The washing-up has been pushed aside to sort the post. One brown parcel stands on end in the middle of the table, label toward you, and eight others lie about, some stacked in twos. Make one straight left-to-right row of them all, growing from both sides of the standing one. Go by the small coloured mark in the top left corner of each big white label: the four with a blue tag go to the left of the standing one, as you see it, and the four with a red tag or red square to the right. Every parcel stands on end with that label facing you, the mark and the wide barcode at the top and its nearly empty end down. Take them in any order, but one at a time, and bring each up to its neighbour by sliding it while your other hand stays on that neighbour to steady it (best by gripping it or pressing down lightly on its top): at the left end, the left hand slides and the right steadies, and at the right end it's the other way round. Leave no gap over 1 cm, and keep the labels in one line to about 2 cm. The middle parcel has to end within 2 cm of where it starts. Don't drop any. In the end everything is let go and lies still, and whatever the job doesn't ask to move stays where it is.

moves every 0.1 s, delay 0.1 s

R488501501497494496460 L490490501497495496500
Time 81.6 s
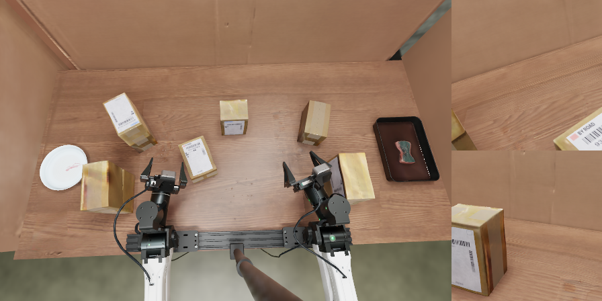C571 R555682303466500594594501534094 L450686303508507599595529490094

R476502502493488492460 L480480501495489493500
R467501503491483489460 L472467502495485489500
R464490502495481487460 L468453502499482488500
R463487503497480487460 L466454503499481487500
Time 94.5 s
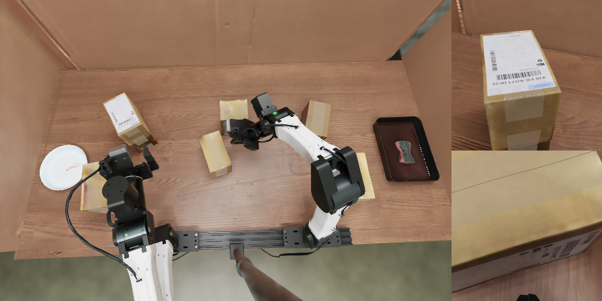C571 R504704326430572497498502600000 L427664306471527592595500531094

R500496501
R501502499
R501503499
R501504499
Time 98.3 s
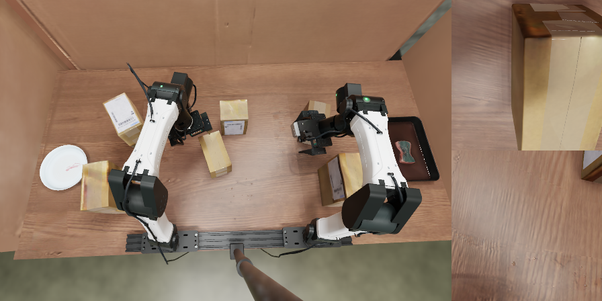C571 R557686321445583509484480597093 L474690324522597489592483535094

R496504498 L519510497492499494500
R497503498 L517512496493499496500
R497503498 L514512495493499497500
R497503498 L511511495494499498500
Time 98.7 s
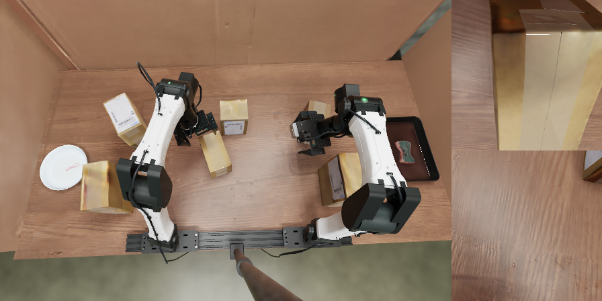C571 R557686321446583508483480596093 L479693324526595484591481536094

R497503498 L509512495496499498500
R498503499 L508512495497499498500
R499502499 L507514492496499499500
L507514489495500500500
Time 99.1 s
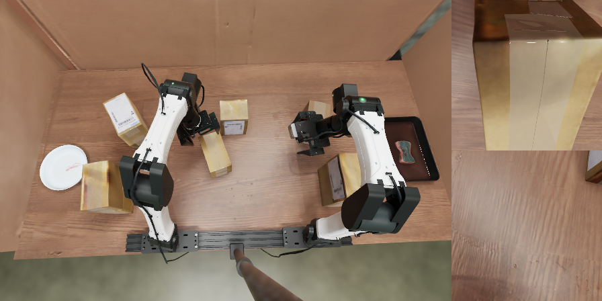C571 R556687320447584507482480596093 L480695325527595485591480537094

L506512490495500500500
L504509490495500500500
L502508491495500500500
L502508491495500500500
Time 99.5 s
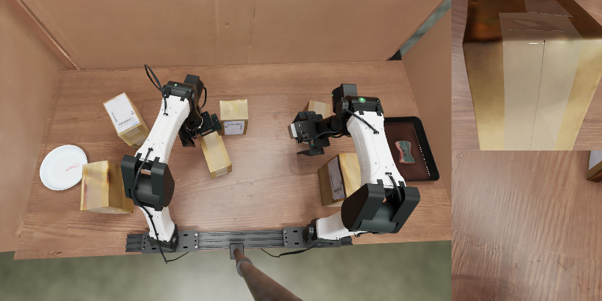C571 R556687320447584507482481597093 L481696325527595485591480537094

L502508491495500500500
L502508491495500500500
L502507492496500499500
L501505495
L501503497
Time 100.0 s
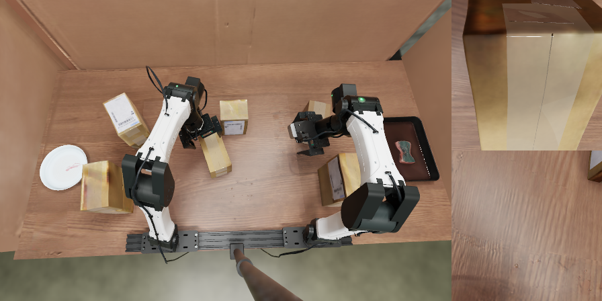C571 R556687320447584507482481597093 L482698323527594482591481538094

hold
hold
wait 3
L502502500
L504504499502500500500
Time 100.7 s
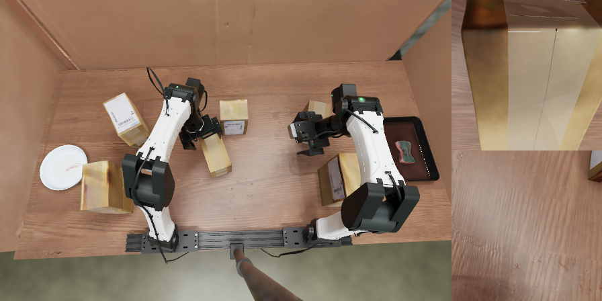C571 R556687320447584507482481597093 L482698323528594481591481538094

L503504498
L503502497
L503500499503499500500
L504499500503499500500
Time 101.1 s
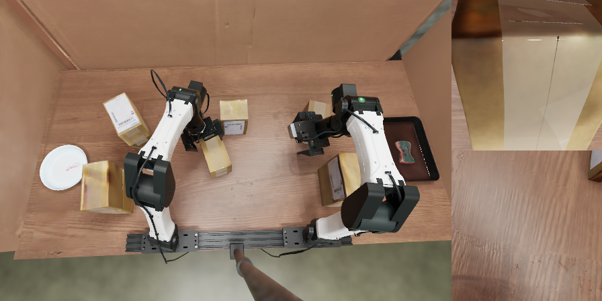C571 R556687320447584507482481597093 L483702322528594481591481538094

L502498498
L501498499
L500499499
L500499499502500500500
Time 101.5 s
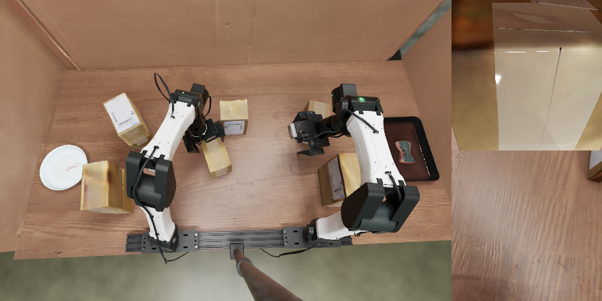C571 R556687321447584507482481597093 L484705322527594481590481538094

L501498499
L501499500
L501499500502500501500
L500497500
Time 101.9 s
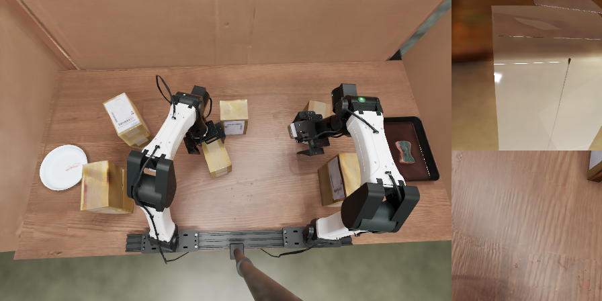C571 R556687321447584507482481597093 L485706321527594481591482538094

L499495500
L498495501
L498495501
L498495501
L499495501
L499495501
L499495501
L499495501
L499496501
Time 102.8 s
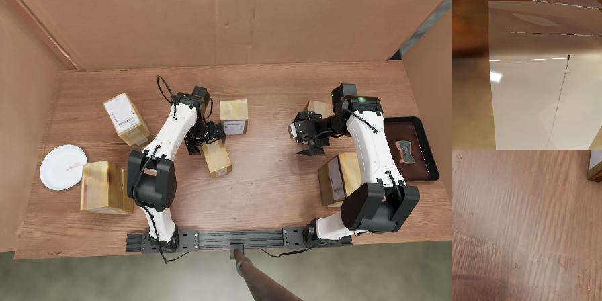C571 R556687321447584507482481597093 L485706321527594481591482538094

L499497501
hold
hold
hold
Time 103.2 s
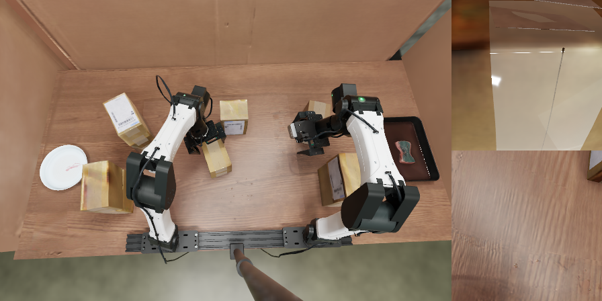C571 R556687321447584507482481597093 L485705321527595482591481538094

L503500500500501499500
L506500501501502499500
L509500501501502498500
L510500501502503498500
L509499501501502498500
L506500500
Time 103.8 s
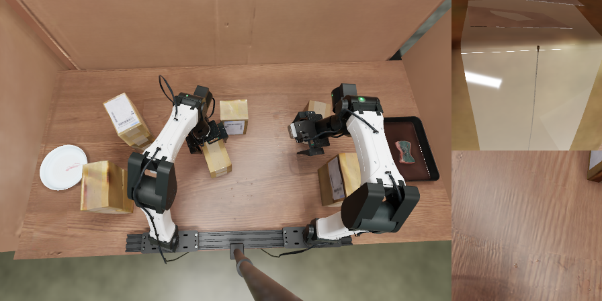C571 R556687321447584507482481597093 L487705321527595483591480536094

L504499500
L503502500
L504505499
L504508498500500499500
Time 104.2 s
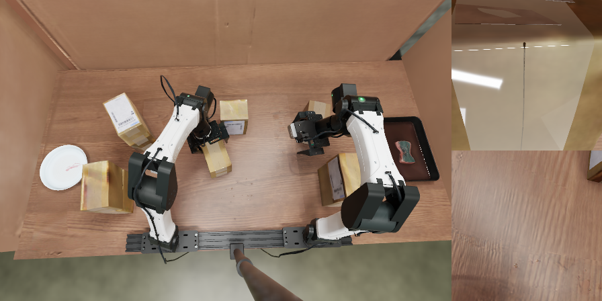C571 R556687321447584507482481597093 L488706322527595484591480535094

L504509496
L503506496
L501506498499501503500
L500506500498501506500
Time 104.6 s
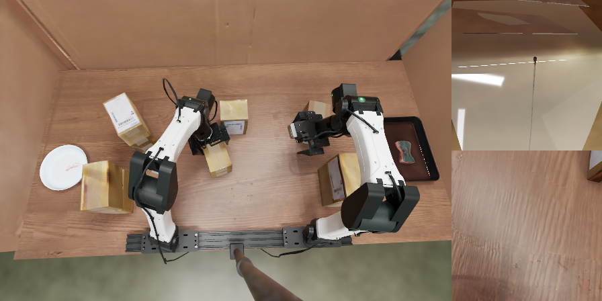C571 R556687321447584507482481597093 L488708321527595484592480535094

L498508501497501510500
L498509504497501511500
L498513507497501511500
L497516505496500511500
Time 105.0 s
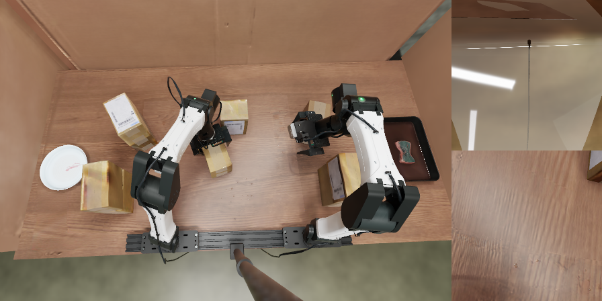C571 R556687321447584507482481597093 L488709320518597482594488533094

L497517504495500511500
L497516504495500510500
L498514504496500508500
L499513502497500505500
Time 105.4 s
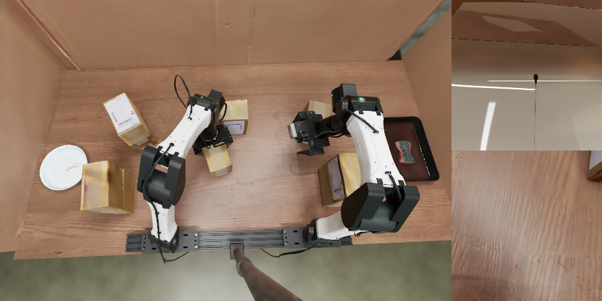C571 R556687321447584507482481597093 L487712320509597478595498532094

L500513501497499503500
L501513499497499501500
L501513499497499501500
L500513498496500501500
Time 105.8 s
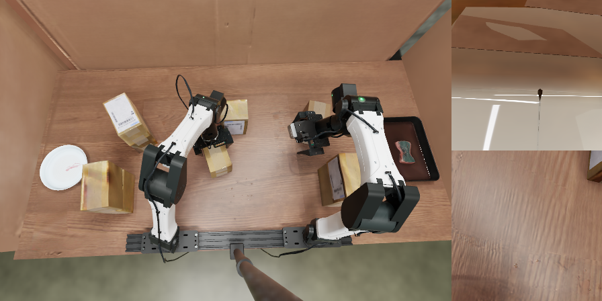C571 R556687321447584507482481597093 L487712320508597479595499532094

L500512497496500501500
L500512497496500501500
L500512497496500501500
L500512497496500501500
L500511497496500501500
L500508498497500501500
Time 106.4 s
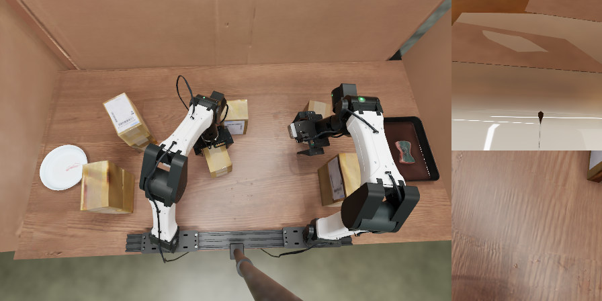C571 R556687321447584507482481597093 L487714320508597477595500533094

L501504499
hold
hold
hold
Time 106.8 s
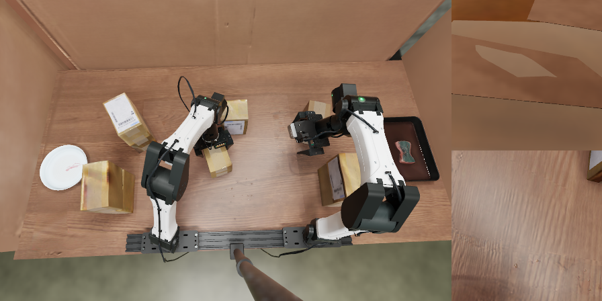C571 R556687321447584507482481597093 L487716319507597476595501532094

hold
R504488495503506496500 L500500500500500500474
R509476490505511492500 L500499501500500500474
R513465484507516488500 L500493501500500500486
R516461481508518486500 L500486501501500500486
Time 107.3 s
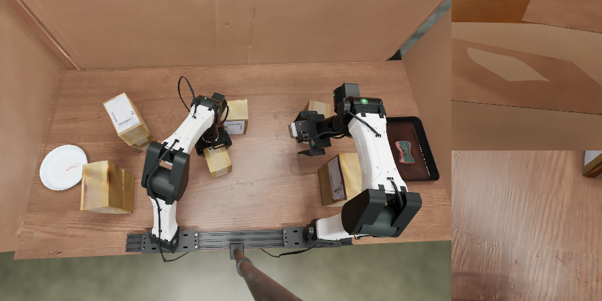C571 R557681319451586514488477597093 L487716319507597475595501532082

R517464480508520485500 L500480502501500500486
R519467482508521485500 L502475504
R519470484507521486500 L500468503505502493490
R519473485507520487500 L497463497506504488490
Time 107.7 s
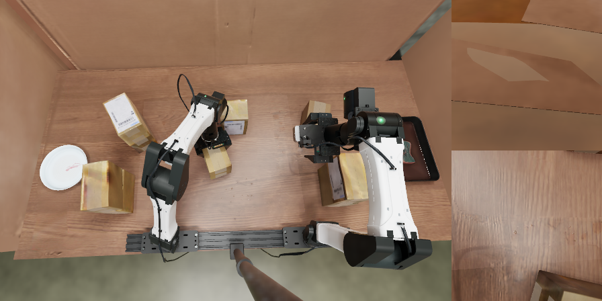C571 R560669312466589529501470595093 L487712318506596473595503532082

R516484491505515490500 L495462490510507482490
R512492495503510493500 L493462484512510478490
R509498498501506496500 L496468483514512477490
R507498499501504497500 L501474483515515477490
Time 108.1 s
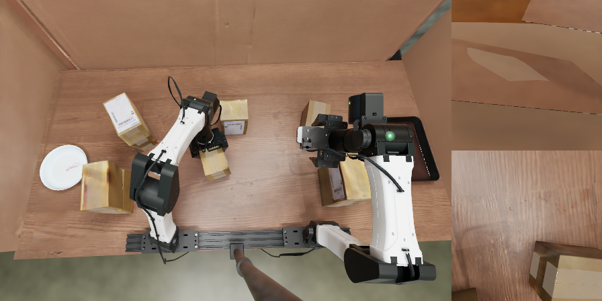C571 R563665310475590535509466594093 L485705314520596480596485525082

R506498499501503497500 L508477484517517479490
R506498499501503497500 L512476486519517480490
R505498499501502498500 L516474489520517482490
R503497499 L520473489520518484490
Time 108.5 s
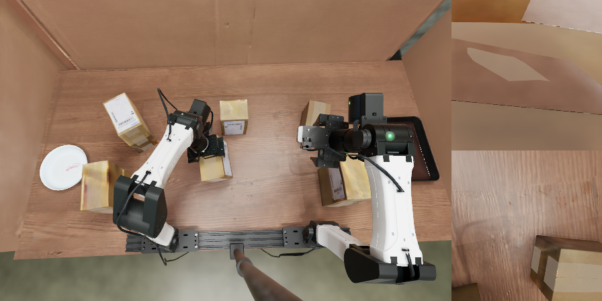C571 R564665310477591535510466594093 L488702310535593492594466507082

R502498499 L524473491521518486490
L527473491522519486490
L529473493522518487490
L530472493522518487490
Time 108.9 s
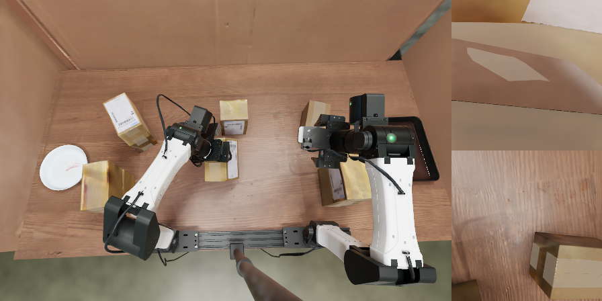C571 R564665310478591536510465593093 L495697309546589505588456483082

L531473494522518488490
L531474494521517488490
L531476496522517488490
L530478496522516487490
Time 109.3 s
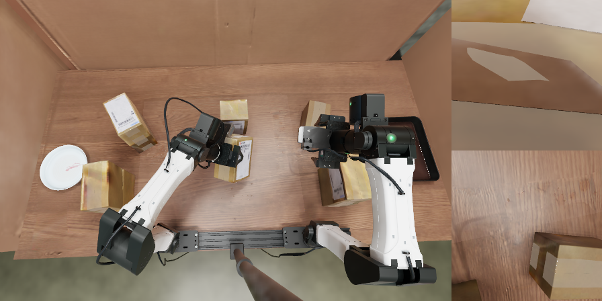C571 R564665310478591536510465593093 L506693310557581516578453459082

L529482497522516487490
L528484498521516488490
L527487500522516488490
L527490501522516488490
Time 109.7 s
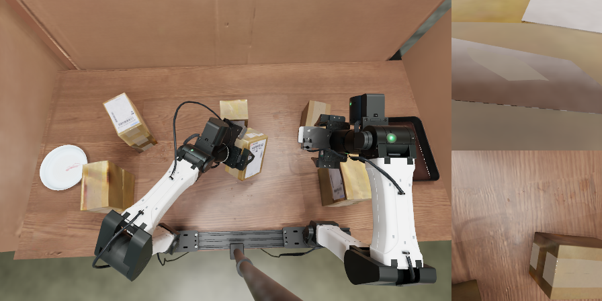C571 R564665310478591536510465593093 L516691312569567525565456439082

L526496501522515490490
L525502502522515491490
L524510503521515493490
L522514504521514494490
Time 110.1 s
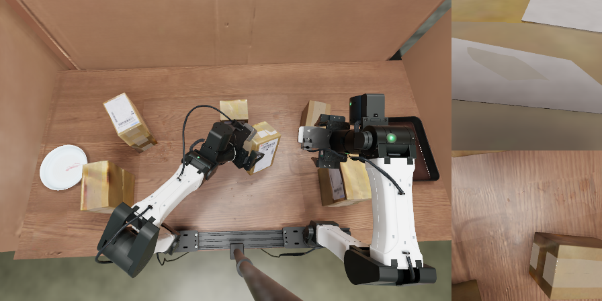C571 R564665310478591536510465593093 L525691316580551531552467421082

L520517504522514494490
L519519503523514494490
L515525500523513495490
L513527497521512497490
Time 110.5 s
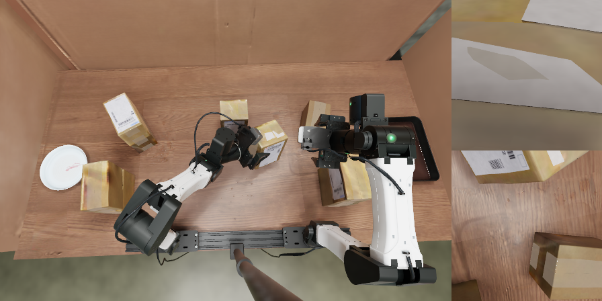C571 R564665310478591536510465593093 L532698320588535534541484410082

L508520495515510499490
L505516494511508500490
L503509495510506499490
L502510496508505499490
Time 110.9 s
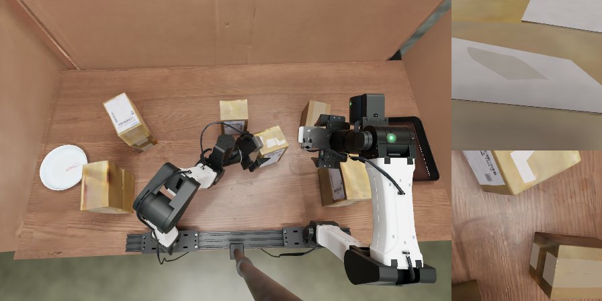C571 R564665310478591536510465593093 L534706319590530532535494407082

L502506495505504499490
L502504496504504499490
L502501496504504499490
L501503496504503499490
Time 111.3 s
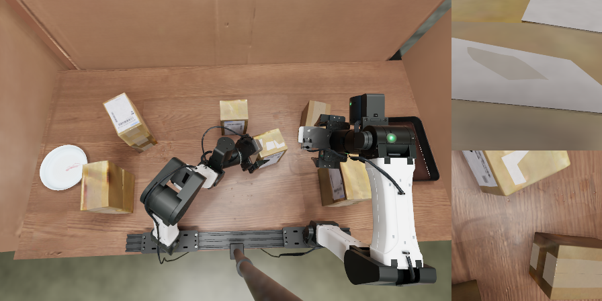C571 R564665310477591536510465593093 L534710319590529532534496406082

L501503496503503500490
L500505496502503500490
L500507497502503500490
L500508496502503500490
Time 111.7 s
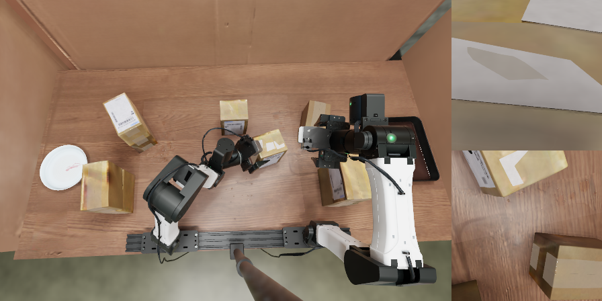C571 R564665310477590536510465593093 L534711319591527532533498406082

L500507496
L499506496
L499506496
L498506496
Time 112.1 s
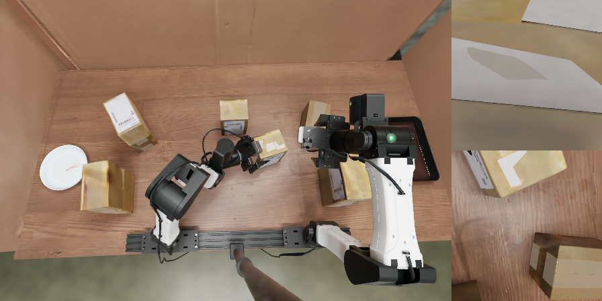C571 R564665310477590536510465593093 L534711319591526531533499406082

L498506496
L498506497
L498506497
L498505497
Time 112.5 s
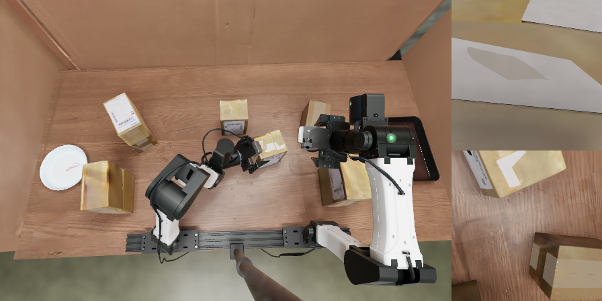C571 R564665310477590536510465593093 L534711319591526531532500405082

L498506497
L499506497
L499505497
L499505498
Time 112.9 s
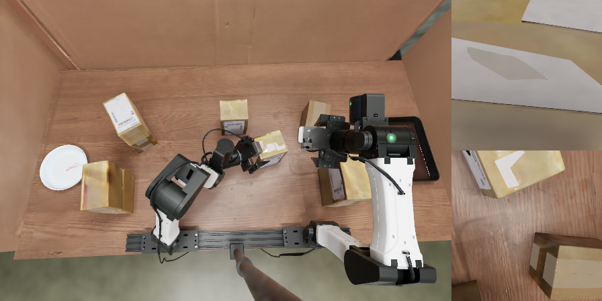C571 R564665310477590536510465593093 L535711319592526530531500405082

R488507503497494500500 L498504498
R477513507495488500500 L498502498
R469520510493484500500 L498502498498500501514
R467522512493482500500 L499502498498500501513
R465519511494481500500 L488495495499500501509
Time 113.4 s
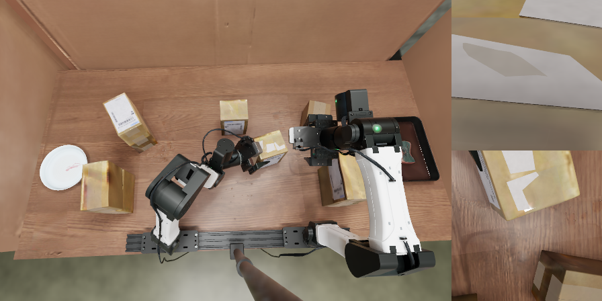C571 R556671312473593525497473596093 L534714317591530529531497405093

R464517511494480499500 L480477498504499498500
R470516512497484500500 L473469497506499496500
R476517512499489500500 L472461502508498494500
R483517510500494500500 L472462501508499495500
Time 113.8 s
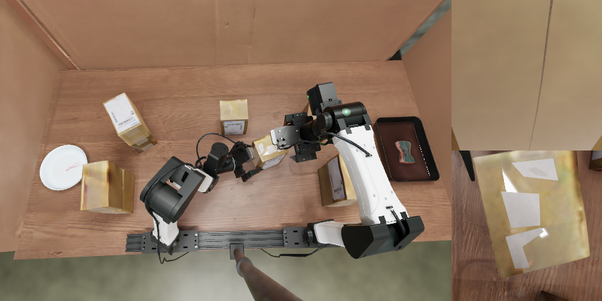C571 R546677315470594515480478596093 L526715313590533528531494405093

R487520506499497500500 L472465499507500496500
R493518501497498500500 L470461504507497498500
R496513498497499499500 L469456509507495499500
R497508499 L470449517507491502500
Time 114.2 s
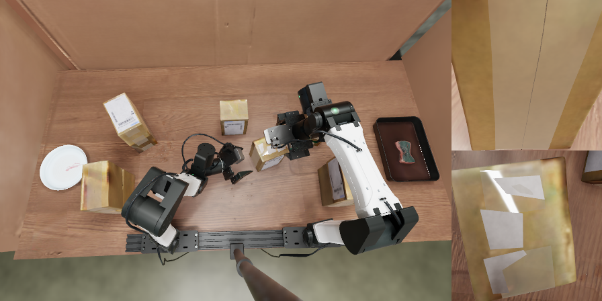C571 R544681317469594515478477595093 L515711311589536528533491406093

R498507499 L472445522507489505500
R498507499 L474441526508487507500
R498507499 L474433534512485507500
R499506499 L472433537513484507500
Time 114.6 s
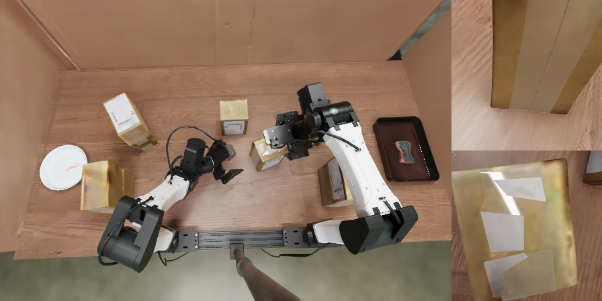C571 R543681317469594515477478595093 L506704311582549531542486410093

R500504499 L469436538512483508500
R500502500 L469441542510483509500
L471444545509484509500
L478452539511488507500
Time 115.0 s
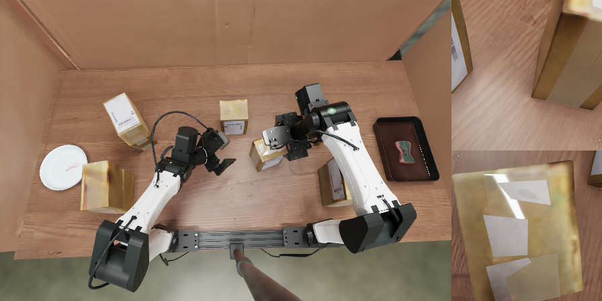C571 R543682317469594514476479595093 L498694318571559539555489417093

L481459537510490506500
L482469533506490506500
L482469534506490506500
L484468531507491505500
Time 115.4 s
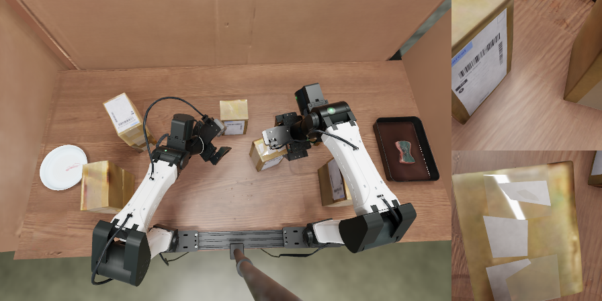C571 R543682317469594514477479595093 L494690325565564542560491421093

L485468529508492504500
L486470526508493504500
L487470524508493503500
L488470522508493503500
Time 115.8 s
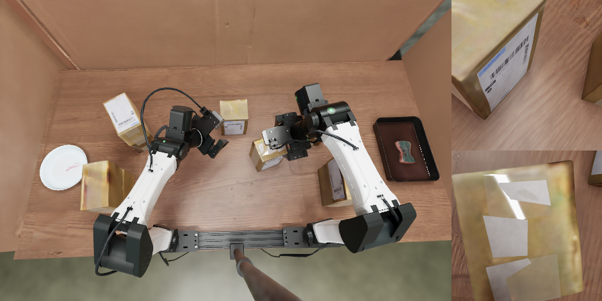C571 R543682317470594514477479595093 L492688329560567543563492423093

L488470522508493503500
L487471522508494503500
L488472521508494502500
L490473518508495501500
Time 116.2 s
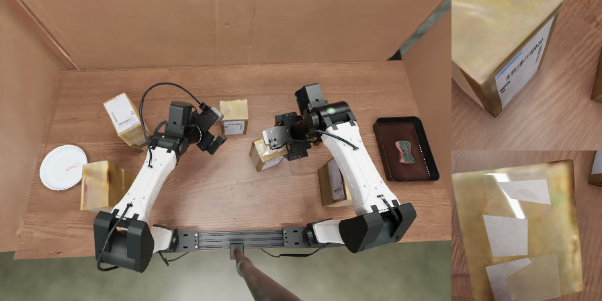C571 R543682317470594514477479595093 L490687331558569544565493424093

L492473515509495501500
L492473514509496501500
L492473514509496501500
L493473514509496500500
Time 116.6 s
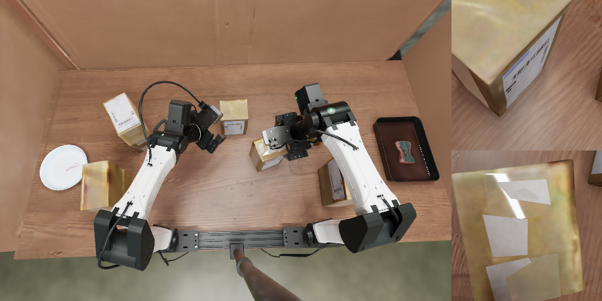C571 R543682317470594514477479595093 L490686332557569545566494425093

L494477511507496500500
L496484506505497500500
L498487503504498500500
L499490501503499499500
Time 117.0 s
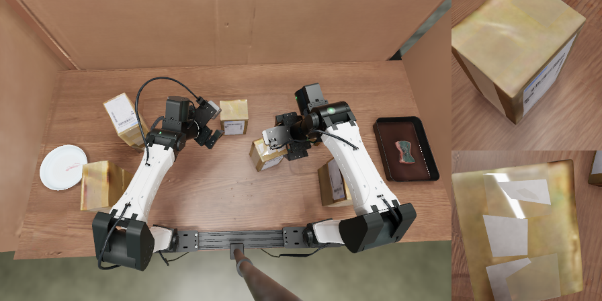C571 R543682317470594514477479595093 L488683335555567549568498426093

L500493501
L500497500
hold
hold
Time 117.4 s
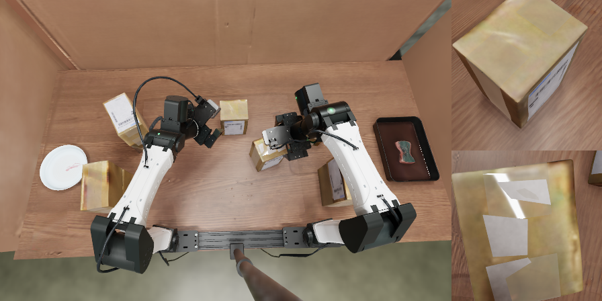C571 R543682317470594514477479595093 L488681335555566551568500427093

hold
R499502499
R498505498499499500500
R497508496
R497510495
R498508496
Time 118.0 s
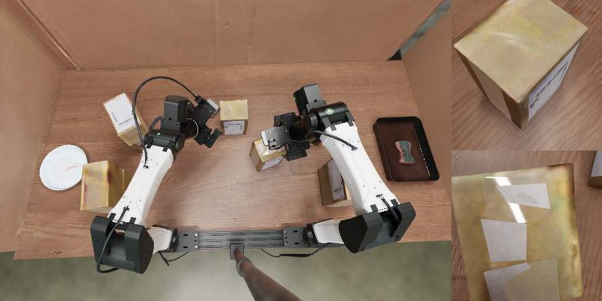C571 R542684317469594514476479595093 L488681335555566551568500427093

R498507496499499500500
R498507497
R497508496499498500500
R498507496
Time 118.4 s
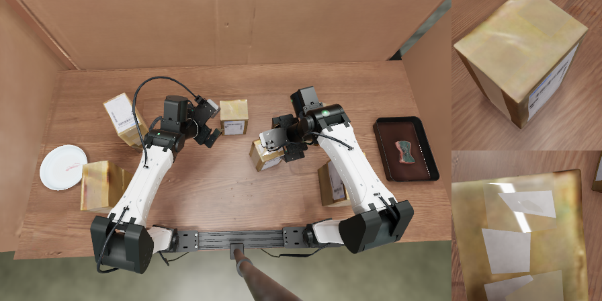C571 R541686317469594513475479594093 L488681335555566551568499427093

R497507496
R497508496500498500500
R497509496
R498507496
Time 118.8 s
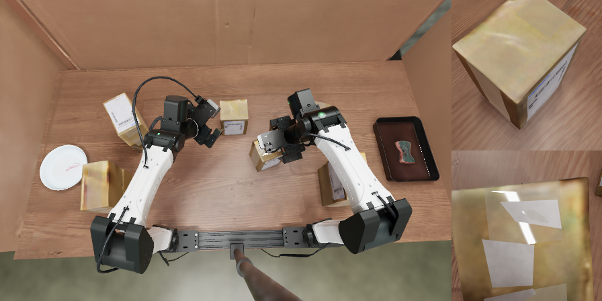C571 R539689316469594513473479594093 L488681335556566551568499427093

R498507496
R498507497
R499508497
R499508497
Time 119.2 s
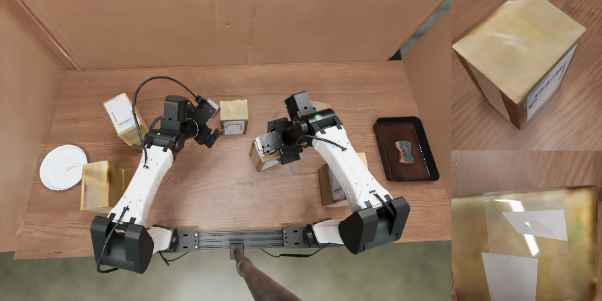C571 R538691316469594513472478594093 L488681335556566551568499427093

R499509496
R499509497
R500507497
R501504497
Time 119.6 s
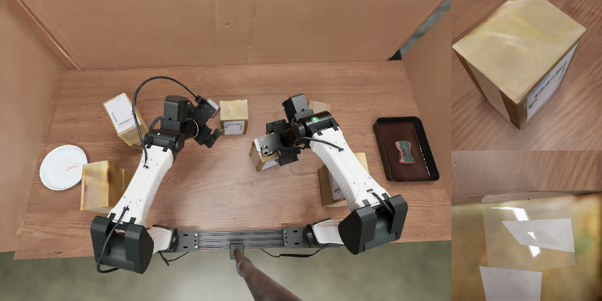C571 R538694316469594513472478594093 L488681335556566551568499427093

R501502497
R501501497
R501501498
R501501498
hold
